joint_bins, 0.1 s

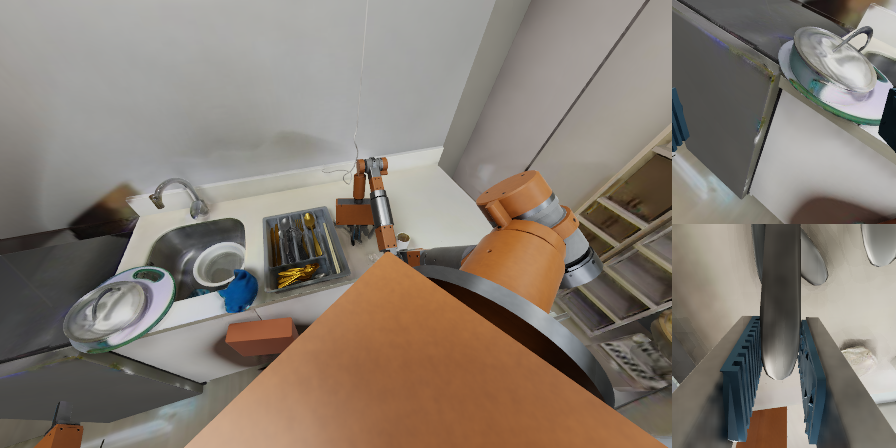R joints 124 -77 -60 -84 -6 129 11, 393 -496 70, -12 12 -98, -71 -71 0, 17. L joints -66 -94 100 -130 15 38 -24, 467 383 147, 93 -1 -36, 9 -96 27, 88. Torso joints 319. Base. Head -45 48. Camera 41 -42 765, 48 -47 -74, -71 -71 -1

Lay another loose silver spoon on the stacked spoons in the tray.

128 126 126 120 128 133 130 0 128 128 128 128 128 128 128 255 128 128 128 128 128 128
